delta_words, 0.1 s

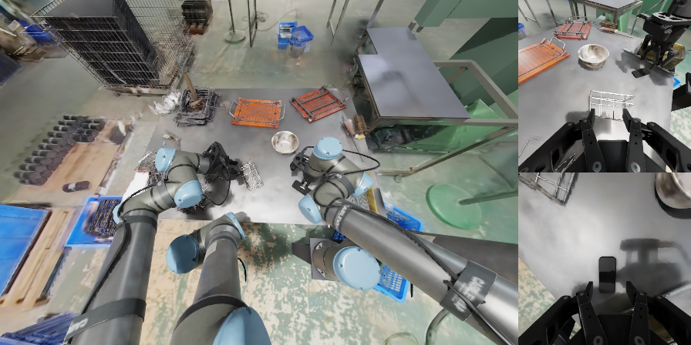R 198 689 245, 0 100 0, 60 0 80, 66. L -122 611 299, 61 75 26, 48 -8 -87, 58. Camera 753, -4 91 41, 100 4 0

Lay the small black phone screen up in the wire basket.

R down 16 near 1 cw 1 close 1 L right 0 tipaway 0 close 1
